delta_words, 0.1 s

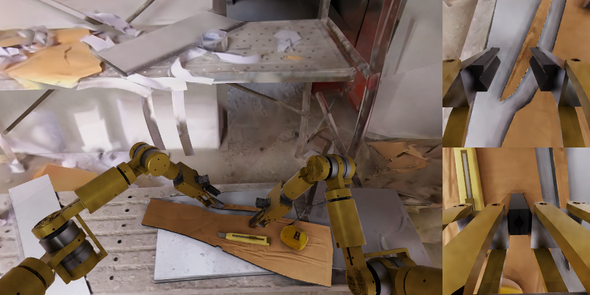R 90 902 564, -36 92 16, 22 -9 97, 0. L -30 886 655, 53 82 20, 25 8 -97, 38. Camera 935, -1 69 72, 100 2 0

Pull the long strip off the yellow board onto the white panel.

R right 0 tipaway 0 L down 6 near 5 tipnear 1 tipright 1 close 1
